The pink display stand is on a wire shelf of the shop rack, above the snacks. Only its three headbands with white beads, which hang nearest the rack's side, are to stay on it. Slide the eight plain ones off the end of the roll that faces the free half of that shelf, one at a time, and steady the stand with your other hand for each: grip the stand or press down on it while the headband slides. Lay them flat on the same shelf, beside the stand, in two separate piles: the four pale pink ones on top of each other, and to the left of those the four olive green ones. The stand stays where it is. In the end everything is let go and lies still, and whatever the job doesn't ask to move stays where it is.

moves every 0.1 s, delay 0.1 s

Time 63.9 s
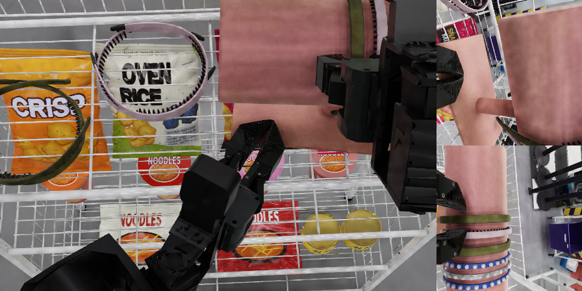C567 R534641333502576564600500497026e586619241 L518687336547532583587500451000e430626234

R500503500499500500474e506496502 L497510496
R500502500499500500482e506496502 L497510496
R500502500500500499488 L496510496
R500502500500500500488 L496510496
R500502499499500500488 L497509496
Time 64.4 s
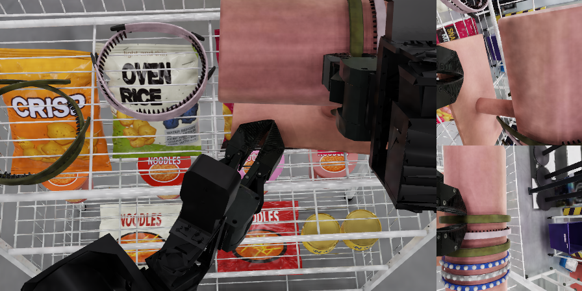C567 R534642333502576565600500497012e586618242 L518687336547532583587500451000e430626234

R492501500 L497509496
R484500500 L497510496
R472500501 L497510496
R466500502 L497509496
R463500503 L496510496
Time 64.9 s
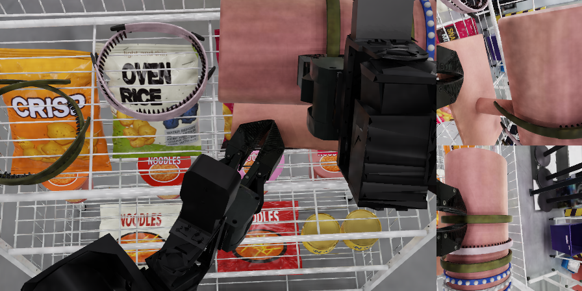C567 R526642333502577564600500496012e584616244 L518687336547532583587500451000e430626234

R477499502 L497510496
R477499502 L497509496
R471499504 L497510496
R463499503 L497510496
R477499502 L497510496
